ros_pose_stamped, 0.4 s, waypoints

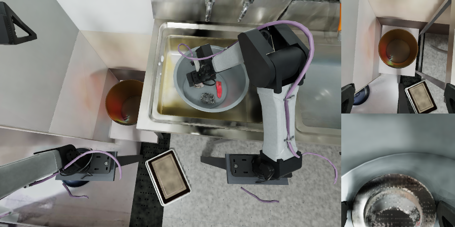R 430 -138 17, 30 11 -95, 34 -94 0, 89. L 280 357 462, 48 -1 -88, 2 -100 2, 90. Camera 38 -4 712, 27 1 -96, 2 -100 -1
right_pose: {position: {x: 0.4304, y: -0.1382, z: 0.0174}, orientation: {x: -0.972, y: -0.170, z: -0.160, w: 0.028}}
right_gripper: {position: 0.0891}
left_pose: {position: {x: 0.2805, y: 0.3571, z: 0.4624}, orientation: {x: 0.968, y: 0.014, z: 0.249, w: 0.007}}
left_gripper: {position: 0.0896}

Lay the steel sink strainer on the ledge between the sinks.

right_pose: {position: {x: 0.4276, y: -0.1393, z: 0.0115}, orientation: {x: -0.973, y: -0.170, z: -0.154, w: 0.026}}
right_gripper: {position: 0.0788}
left_pose: {position: {x: 0.2805, y: 0.3571, z: 0.4625}, orientation: {x: 0.968, y: 0.014, z: 0.250, w: 0.007}}
